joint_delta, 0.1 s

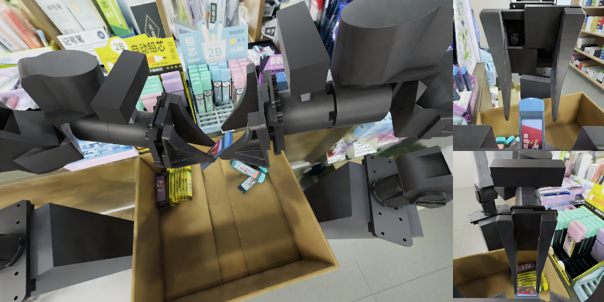R joints 4 66 32 15 -10 -3, 106 -50 280, 17 93 -33, 98 -18 -1, 55. L joints 6 95 37 43 38 8, 110 -17 244, -18 -97 -19, -98 18 1, 27. Camera -42 -28 519, 48 -7 -88, -14 -99 0

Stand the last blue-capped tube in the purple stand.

R497499498505496500462 L499499504496499500490
